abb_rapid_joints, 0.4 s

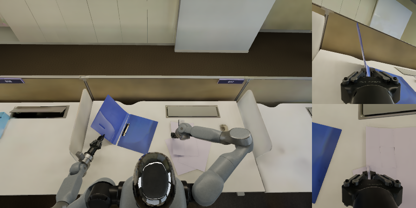R joints 24 45 -94 102 143 -17 41, 476 -174 161, 25 13 -96, -1 -99 -14, 9. L joints 102 -41 -36 -90 -66 -13 29, 469 376 224, 91 -38 -13, -32 -88 35, 12. Camera -123 13 1502, 57 -3 -82, -2 -100 3
T_ROB_R: MoveAbsJ [24.3,44.9,-93.6,102.0,143.3,-17.1,41.5], vmax, fine, tool0;
T_ROB_R: g_MoveTo 8.5;
T_ROB_L: MoveAbsJ [102.2,-41.4,-36.4,-90.2,-66.3,-12.6,29.3], vmax, fine, tool0;
T_ROB_L: g_MoveTo 11.6;

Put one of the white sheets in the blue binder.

T_ROB_R: MoveAbsJ [19.6,46.7,-88.1,104.3,148.4,-7.3,44.5], vmax, fine, tool0;
T_ROB_R: g_MoveTo 0.0;
T_ROB_L: g_MoveTo 12.3;
